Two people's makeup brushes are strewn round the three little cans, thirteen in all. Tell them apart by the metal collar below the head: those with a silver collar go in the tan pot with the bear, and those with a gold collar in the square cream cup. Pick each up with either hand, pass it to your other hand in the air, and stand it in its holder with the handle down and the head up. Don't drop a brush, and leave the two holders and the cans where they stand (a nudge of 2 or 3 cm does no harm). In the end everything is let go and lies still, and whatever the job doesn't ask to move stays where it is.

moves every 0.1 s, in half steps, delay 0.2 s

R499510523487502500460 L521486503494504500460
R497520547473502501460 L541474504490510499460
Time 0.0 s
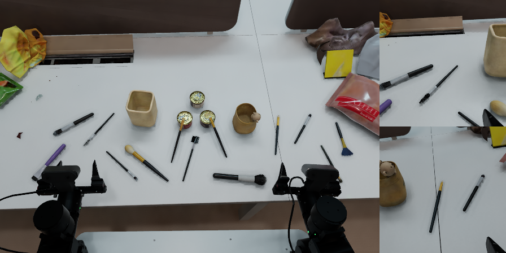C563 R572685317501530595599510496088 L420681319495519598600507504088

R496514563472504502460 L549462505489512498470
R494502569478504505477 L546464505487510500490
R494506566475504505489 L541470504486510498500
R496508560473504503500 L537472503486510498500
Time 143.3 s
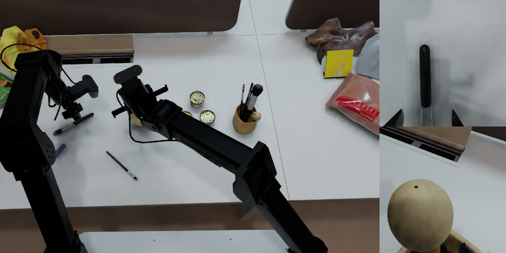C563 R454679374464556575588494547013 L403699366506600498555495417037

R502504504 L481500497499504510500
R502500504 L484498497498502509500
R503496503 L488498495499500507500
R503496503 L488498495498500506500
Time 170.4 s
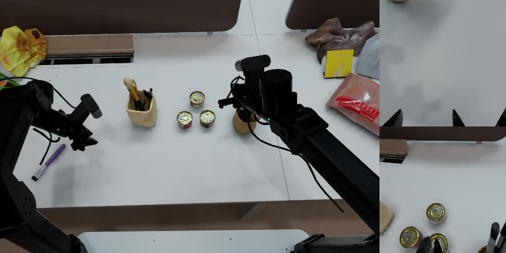C563 R527654362462552577593519533005 L425686337544589506558476422038

R542532512505506478495 L422530499496490520500
R532538512504504480495 L422528499497490521500
R512544508496500486495 L426528500497490521500
R500552506489498491495 L430528498496492520500
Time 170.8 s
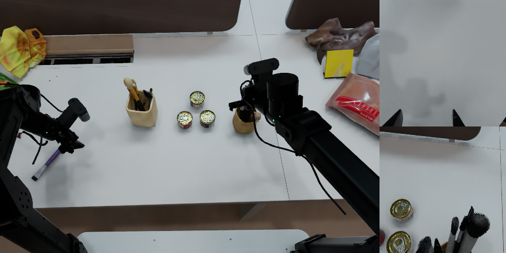C563 R538661365477554581596501527005 L412690335536593505565479427038

R492550501485498495507 L435526499496492520500
R492546501487498497500 L438524499495490522500
R491542498487498497500 L442520500495490522500
R489538498487496497500 L445520500495488522500
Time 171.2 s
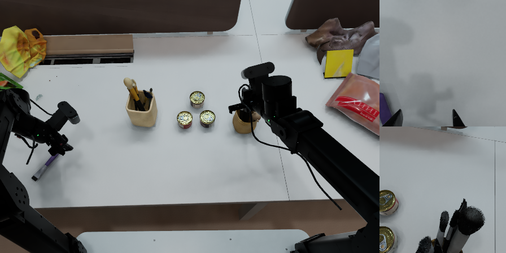C563 R539668367481559579597497526006 L404693335529596505570482431038

R489534498489496498500 L448518500496488520500
R488532495489496498500 L450516500496488520500
R488530495490496499500 L452516498495488522500
R488528495490496499500 L454516498493488520500
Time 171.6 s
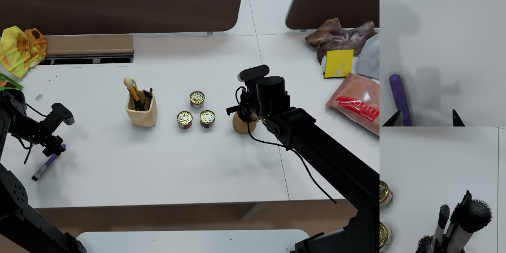C563 R539675368483564575597495526006 L397696335520598504576487436038

R488524495492496501500 L457516498493488520500
R488520495492496501500 L460514497494488519500
R488516492493496502500 L467510501496490517500
R490516494492496501500 L469510500496490517500
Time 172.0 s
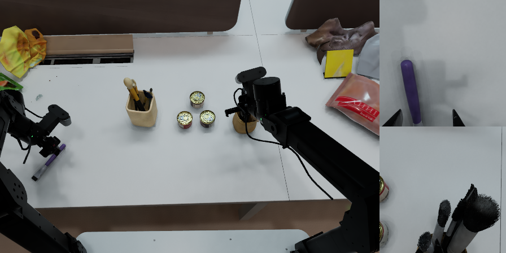C563 R539678368484567573596495526006 L393697334513599502580490440038

R490520494492496501500 L467512498494490519500
R489518491492496501500 L470510498497492516500
R491512489493498502500 L472510499497492516500
R492508491 L472510499497492516500
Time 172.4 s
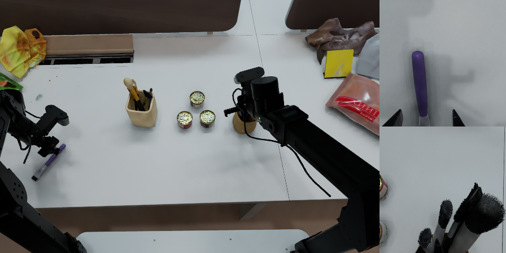C563 R538680369485569571596494526006 L390698334507600501583495445038

R491506492 L472508499497494513500
R491506492 L479508497497496510500
R491506492 L480506499498498509500
R492504493 L482504500498498509500
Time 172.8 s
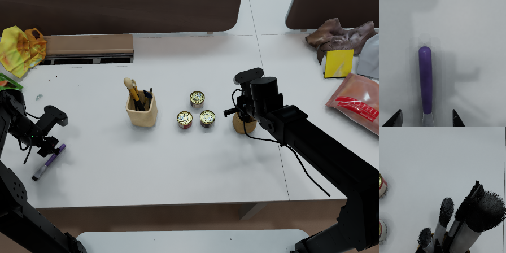C563 R538681368485569571596494526006 L388699334504600500584496447038

R494504495 L482504500498498509500
R495502496 L482504500498498509500
L487504500499498507500
L492502501
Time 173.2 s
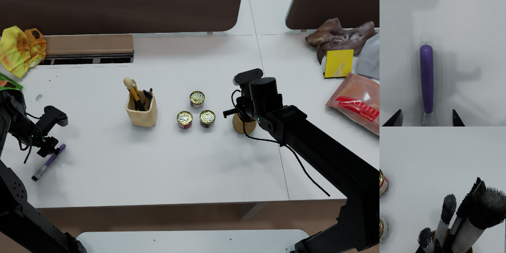C563 R538681368484570570596495526006 L387699334502600499585498447038

L494502500
hold
hold
hold
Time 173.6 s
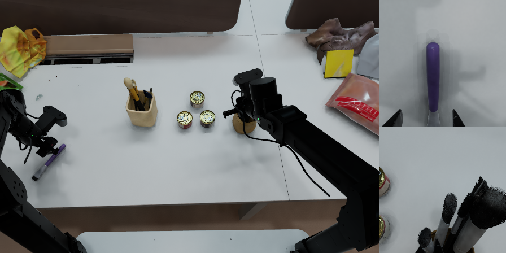C563 R538681368484570570596496527006 L386699334500600499585499447038

hold
R500500500500498500514 L501524498
R500500500500498500513 L503546500500502500500
R502500501501500498509 L502560501
R506500502 L499560507
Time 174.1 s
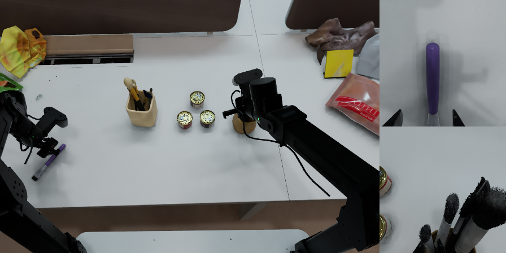C563 R537681367482570569596497528013 L387702334500600499585499447038

R506500502 L499544507
R503500503 L499528504
L499512504
L499506504
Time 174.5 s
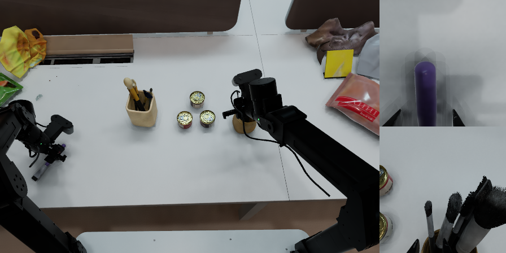C563 R537682367483570569596496528018 L387712333500600499585499447038

L500506503501502498461
L500508503501502498461
L503508500498502499474
L504506498498502499487
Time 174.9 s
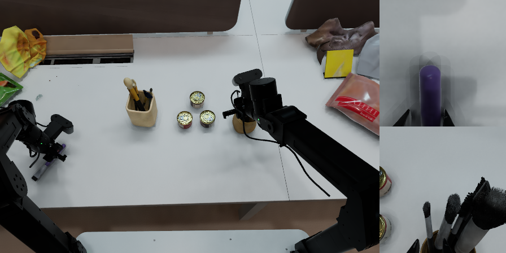C563 R537681368483570570596496528018 L386712334500600500585500447019

L504506498498502499487
L503508497498500499487
R505488485 L503492497
R508478470 L503478497
R515454439 L503440497
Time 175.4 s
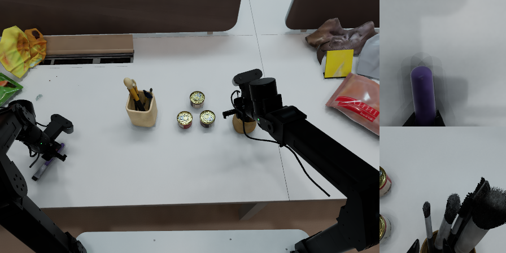C563 R537681367483570569596496528018 L386712334500600500585500447013

R519438416 L501402498
R515460439 L501422498
R508488475 L504466493
R504512493 L504496493
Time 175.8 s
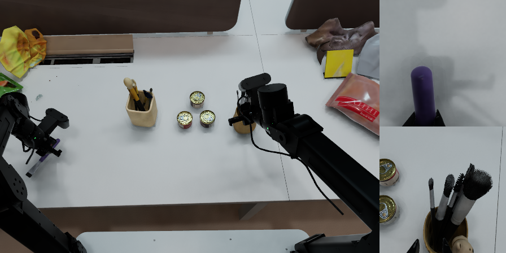C563 R540670356482568571596495528018 L386700335500600500585500447013

R501508496 L501496498
R500504497 L503496500
R500504497 L502496501
hold
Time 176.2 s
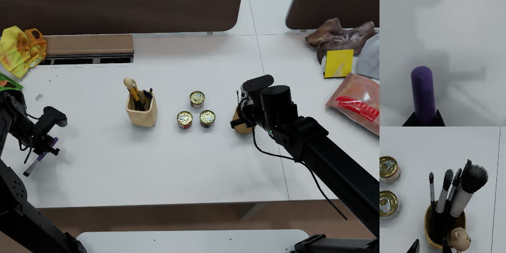C563 R540671355483569570596495528018 L386700334500600499585499447013

hold
hold
hold
hold
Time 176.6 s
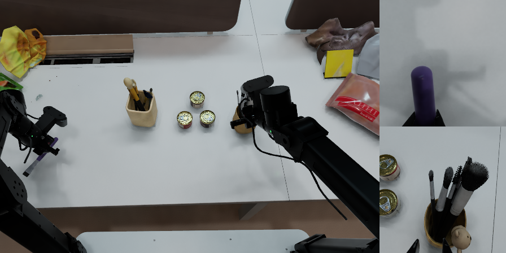C563 R540672355483570570596496528018 L386699334500600499585499447013

R483500498499502510527 L526494504500488497490
R466500494499504520527 L550488509497474495490
R453498494498504527517 L566484512494464495490
R451498492498504530500 L566482512494458495490
R453498494500504531500 L563484509494456495490
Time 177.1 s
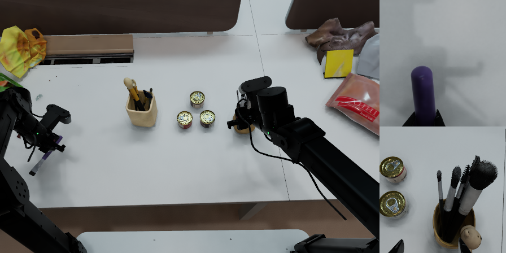C563 R537672354480569569597502526043 L392698335502600498589497455013

R451498492498504530500 L563486509494456495490
R450496494501504530500 L565486511493458496490
R450496494501504530500 L565486511491458495490
R451496495498504530500 L564488508491458495490
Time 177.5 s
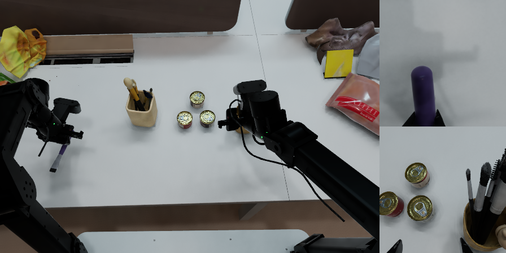C563 R527672352469565569595521523045 L406694338505600495598494480013

R451494495498504530500 L564488508491456495490
R450496494498504530500 L564488508491456495490
R450496494498504530500 L565486511491458495490
R450496494500504531500 L563486509491458495490
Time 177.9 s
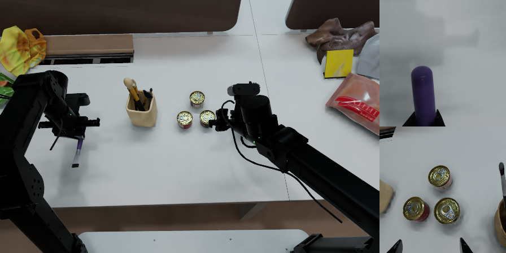C563 R519672351461560570591537519045 L418691341510599493599491505013

R453494494501504530500 L563488509491458495490
R451494492501504530500 L563488509491458495490
R451492495499504528500 L563488509491458495490
R451492495498504530500 L564486508491458495490
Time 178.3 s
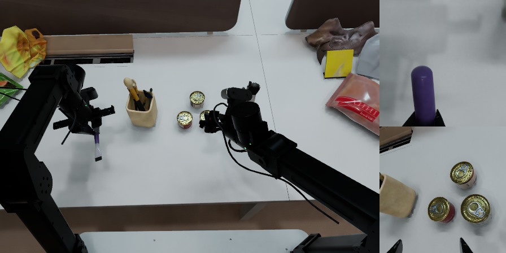C563 R511672350454555570585550516045 L429688343514599492596489526013

R454494495498506530500 L563486509490458497490
R457494495501506530500 L565486511491458498490
R460492497501506530500 L563488509491458498490
R463490500501506530500 L563488509491458495490
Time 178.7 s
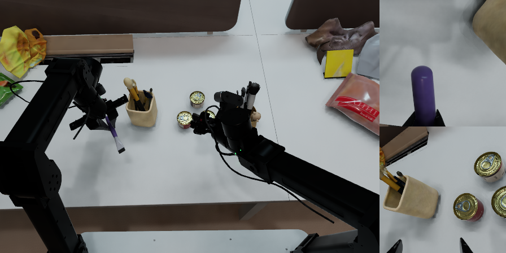C563 R501672348447547570574566513045 L443685346519598492585488552013

R463490500501506530500 L562488511491458495490
R466492503499506528500 L557488510490458497490
R469492505499506528500 L556488508490458497490
R472492508501506530500 L549490508490458497490
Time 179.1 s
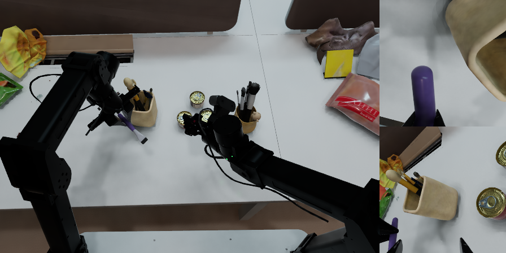C563 R495672347442539572564576510045 L453683349523597493572488569013

R474494509501506530500 L546492508491458495490
R478494513501504530500 L540494508493458496490
R480492514501504530500 L538494508493458496490
R483492514501504530500 L533494510493458496490
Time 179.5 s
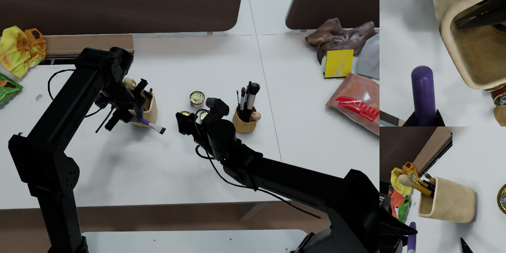C563 R489673349439529574549587506045 L463680350527596494550491586013

R483492514501504530500 L532494509493458496490
R484492513502502520500 L530496508493458496490
R487492512502500510500 L528496508493460496490
R487490512 L525496508491460495490
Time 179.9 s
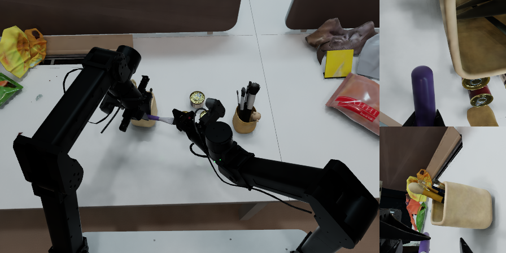C563 R486673352438521575536593504045 L469679352530595498527494596013

R487492512 L522496508494458495490
R490494512 L520498507494458495490
R491496511 L519496506494460495490
R491494511 L516492506495466496490
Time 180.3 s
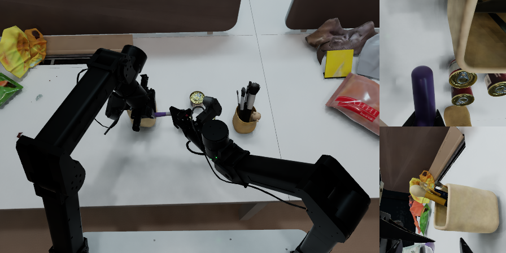C563 R484673354438520576535594504045 L473679353532595501502498600013

R491494511 L515494505495472496490
R492494509502498501490 L510498503498484499490
R492496509502498501490 L504498501500492500490
R493498508502498501494
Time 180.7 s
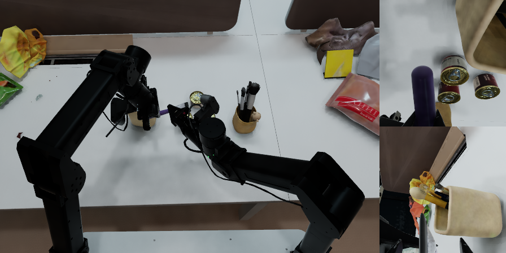C563 R483673356438520576535594504042 L476678354533594504486501599013

R493500508
R496496505502500501464
R497494503502500501464
R499494502502498501478
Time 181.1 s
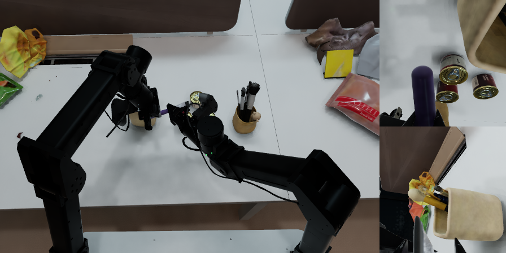C563 R482674357438520576535594504022 L476678354533594504485501599013

R500498500500498500489
R500498500500500500489
R500498500500500500489
hold
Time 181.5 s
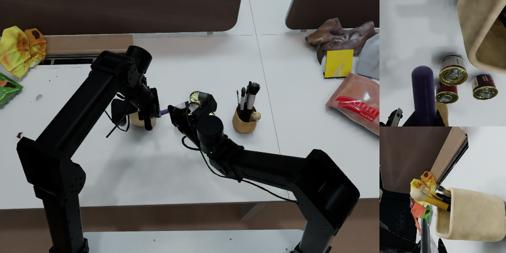C563 R481673357437519576534594504011 L476678354533594504484501599013

hold
L502500501500500500519
L502500501500500500519
L489476498500500500515
R500494503 L478454495
R520480504506498490490 L463450484
R540466505508498475490 L457458476
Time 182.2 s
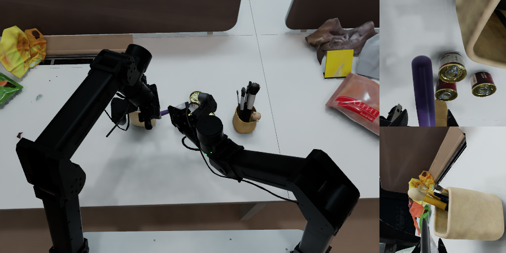C563 R481674357437520575535594504011 L475675354533594505484500599030

R551456505510496467490 L458474472
R550462503510496464490 L459482471
R548470502508494462490 L465492470
R550470500507494461490 L467496471
